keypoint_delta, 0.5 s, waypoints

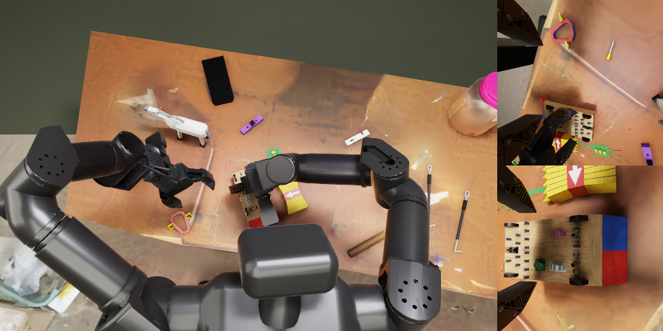R 22 1286 376, -8 97 24, -95 1 -32, 103. L -135 1171 302, 38 92 -11, 86 -30 41, 103. Camera 1315, 1 95 32, 100 -1 0

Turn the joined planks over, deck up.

R498519500494500497503499500 L500500500496501498504499502
